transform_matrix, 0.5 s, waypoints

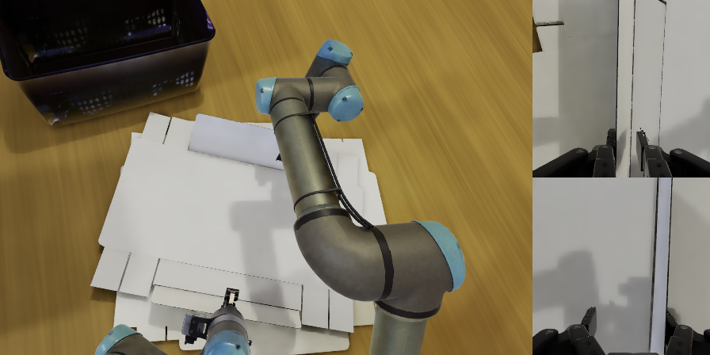R 697 -256 143, -27 26 -93, 94 -14 -31, 67. L 294 -96 95, 41 -10 -91, 88 -20 42, 23. Camera 136 -5 1114, 43 -18 -88, -8 -98 16
right matrix: 0.209 0.939 -0.271 0.697 0.956 -0.137 0.261 -0.256 0.208 -0.314 -0.926 0.143; gripper: 0.067
left matrix: 0.221 0.883 0.413 0.294 0.975 -0.199 -0.096 -0.096 -0.003 0.424 -0.906 0.095; gripper: 0.023

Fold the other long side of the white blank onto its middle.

right matrix: 0.207 0.940 -0.272 0.697 0.956 -0.136 0.259 -0.256 0.207 -0.313 -0.927 0.143
left matrix: 0.221 0.883 0.414 0.298 0.975 -0.199 -0.097 -0.096 -0.003 0.425 -0.905 0.093; gripper: 0.000
